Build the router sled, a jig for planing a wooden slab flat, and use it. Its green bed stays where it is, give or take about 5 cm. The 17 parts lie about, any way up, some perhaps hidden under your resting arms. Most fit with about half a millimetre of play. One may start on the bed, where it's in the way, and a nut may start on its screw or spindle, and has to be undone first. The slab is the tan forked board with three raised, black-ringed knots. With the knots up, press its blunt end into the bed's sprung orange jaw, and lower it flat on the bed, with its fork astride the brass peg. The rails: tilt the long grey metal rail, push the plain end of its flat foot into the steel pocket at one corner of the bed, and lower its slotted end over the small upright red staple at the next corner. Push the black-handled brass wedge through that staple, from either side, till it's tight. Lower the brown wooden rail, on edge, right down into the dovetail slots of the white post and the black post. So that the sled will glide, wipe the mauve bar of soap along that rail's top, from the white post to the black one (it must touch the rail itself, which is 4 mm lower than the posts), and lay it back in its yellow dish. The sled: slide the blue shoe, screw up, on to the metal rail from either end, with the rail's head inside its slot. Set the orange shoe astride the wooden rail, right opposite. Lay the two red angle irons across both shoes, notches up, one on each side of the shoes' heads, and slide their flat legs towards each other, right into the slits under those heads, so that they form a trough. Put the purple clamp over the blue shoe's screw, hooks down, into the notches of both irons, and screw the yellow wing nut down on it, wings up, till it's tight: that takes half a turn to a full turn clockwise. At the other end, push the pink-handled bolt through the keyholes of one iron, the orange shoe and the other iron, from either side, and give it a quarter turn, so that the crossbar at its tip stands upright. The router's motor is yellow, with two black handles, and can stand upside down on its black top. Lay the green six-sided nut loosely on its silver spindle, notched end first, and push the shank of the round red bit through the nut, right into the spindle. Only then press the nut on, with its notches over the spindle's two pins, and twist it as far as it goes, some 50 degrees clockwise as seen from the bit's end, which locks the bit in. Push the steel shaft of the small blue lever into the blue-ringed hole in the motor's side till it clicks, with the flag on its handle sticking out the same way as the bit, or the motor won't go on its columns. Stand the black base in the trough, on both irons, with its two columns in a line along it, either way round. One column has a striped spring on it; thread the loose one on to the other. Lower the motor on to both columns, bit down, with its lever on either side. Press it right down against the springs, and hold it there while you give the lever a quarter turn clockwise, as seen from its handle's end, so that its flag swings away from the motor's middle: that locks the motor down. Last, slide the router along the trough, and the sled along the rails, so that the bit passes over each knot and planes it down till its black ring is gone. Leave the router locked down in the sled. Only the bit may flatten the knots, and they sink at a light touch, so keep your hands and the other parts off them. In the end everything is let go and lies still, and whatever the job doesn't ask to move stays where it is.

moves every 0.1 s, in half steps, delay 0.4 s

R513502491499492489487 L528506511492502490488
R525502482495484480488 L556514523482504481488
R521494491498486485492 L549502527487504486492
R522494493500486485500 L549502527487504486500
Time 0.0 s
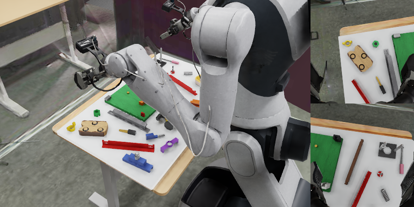C539 R510655570426557535543500590121e619649511 L440649471439558554568503573121e537645395

R528500487497482479500 L559510528483504479500
R523496492498486483500e517486560 L550502530490504485500
R520494493500486484500e522480572 L548502529489504487500e352454409
R528500487500480477500 L559510526482504481500e241380353
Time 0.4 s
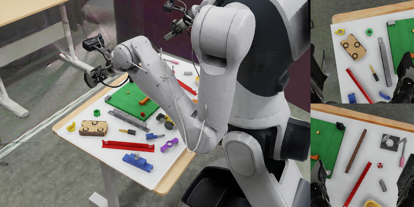C539 R514656566430566526534499594109e619648516 L449652474447570548569503572109e535645397

R523498492500484484500 L547516508474508487500e261366387
R519496492499488487500e529462578 L540522496473506487500e319366450
R519500491498488485500e541446596 L531514502480504491500
R521502499502488484500 L526504513487504493500
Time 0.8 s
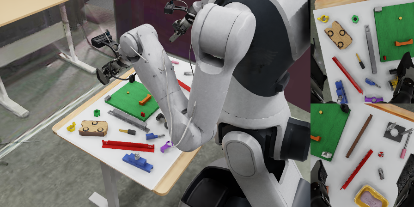C539 R519656563437576516522498597109e622645527 L461652481458579545570497571109e522641396

R516502500501492488500 L524506510489504493500
R513502497501494490500e516462548 L518504509491502496500
R508500500502496494500e519462544 L509500504
R510500501502494492500
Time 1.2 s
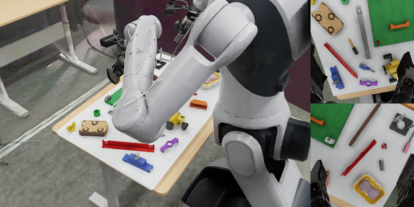C539 R523656560444582508513499599109e626639540 L470656483468588535572498569109e489621385

R514502495501492490500
R512502493499492489500e509464537 Le487478495
R514502493498492491500e512456542 Le485474494
R516500500501492490500 L494500498
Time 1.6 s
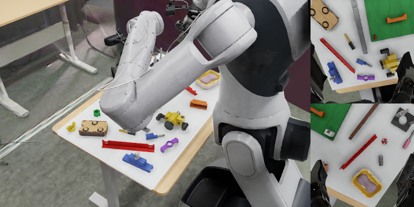C539 R525656559448585506509499600109e629632549 L473656484472591531573500568109e482614388

R513502499501492490500
R504500499500496494500e503476521
Re506480516 Le495490497
R503500505 Le495490497
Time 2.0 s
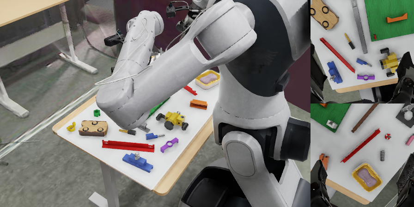C539 R528656557454589501503500600109e630627555 L474656484472591531573499568109e481611388

hold
hold
hold
L481522493501490496492
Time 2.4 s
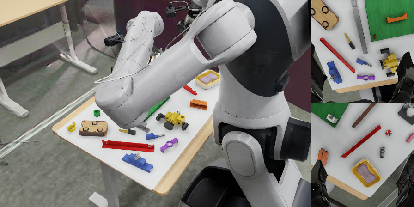C539 R529656557457590500500500600109e630623558 L473657484472591531573499568109e480610388

L464546486502482494492
L459558481500478492494
L462558480500478492500
L459558481502478492500
L461558482502478492500
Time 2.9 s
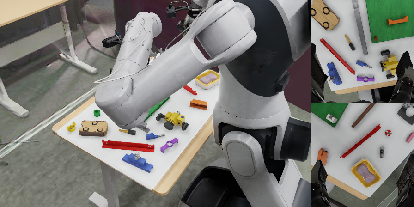C539 R529656557457590500500500600109e630623558 L471659484471591531570498571105e481611387

L461558484500478492500
L461558484500478492500
L461556484502478492500
L461558482502478492500
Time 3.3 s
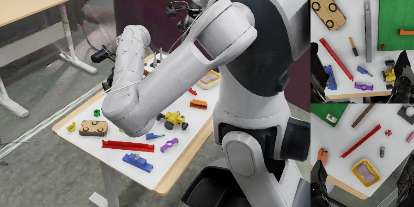C539 R529656557457590500500500600109e630623558 L462670480471592527558494581101e485615385

L461560482502478492500e535542515
L463556484502478492500e536542520
L465558483501476490500
L459556483503478490500
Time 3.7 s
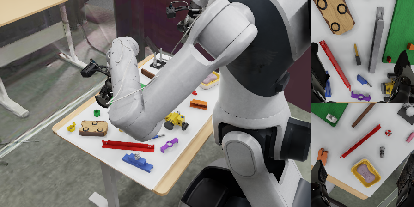C539 R529656557457590500500500600109e630623558 L453681477472593524545491589101e489620386

L463554484502480492500
L478536488501486496500e523524523
L485528494501490496500e523524523
L485528494502488494500
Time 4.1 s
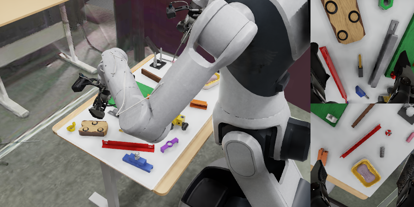C539 R529656557457590500500500600109e630623558 L445692474473594521530488595101e494627389

L484528492500488494500
L487522495501492496500
L486514498502494499500
L490512497e514512516
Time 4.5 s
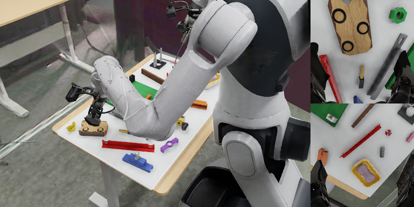C539 R529656557457590500500500600109e630623558 L440699472474595519520487597101e497631393

L492510498501496498500e516514519
L497514497501494496500
L495514497501494496500
L495512497
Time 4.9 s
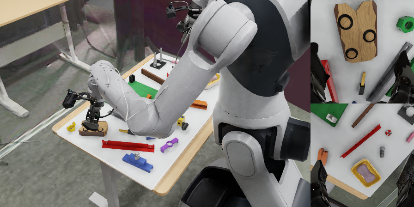C539 R529656557457590500500500600109e630623558 L437703470475595517515486598101e498632396

L496504501
hold
hold
hold
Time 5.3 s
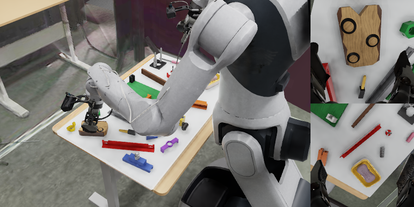C539 R529656557457590500500500600109e630623558 L435706470476596517512486598101e500634398

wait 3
L503518503500498500500
L507532504
L512528503
L508526500
L504524501
